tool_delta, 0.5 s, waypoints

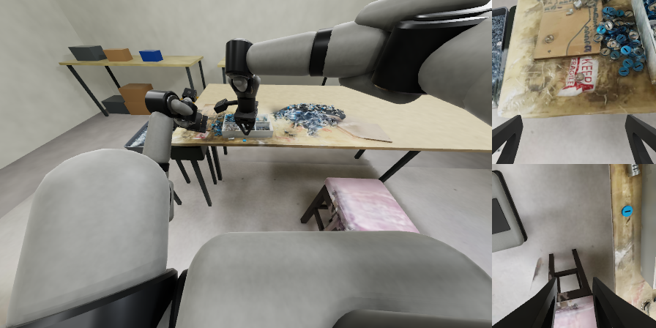R 5 285 463, 3 99 14, 19 -14 97, 30. L -225 302 529, -12 66 74, 98 20 -2, 89. Base. Camera 418, 0 71 70, 100 0 0

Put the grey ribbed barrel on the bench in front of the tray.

R500500500500500500499 L500500500500500500500 B524501500
